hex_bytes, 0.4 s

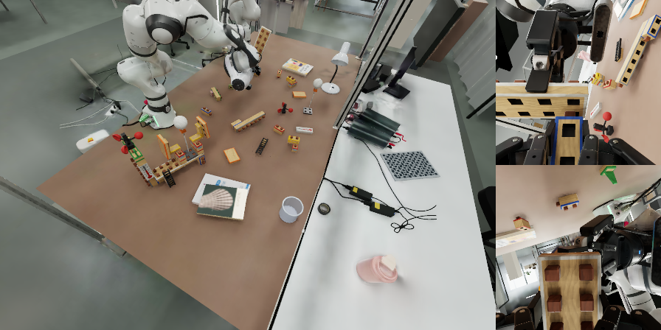R 67 620 1276, 23 14 96, -92 -29 26, 64. L 67 659 1305, 47 10 -88, -35 93 -8, 32. Camera 860, 5 80 60, 100 -6 0

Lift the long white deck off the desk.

7F17FE802800800800BC58137F2815800800800FF2
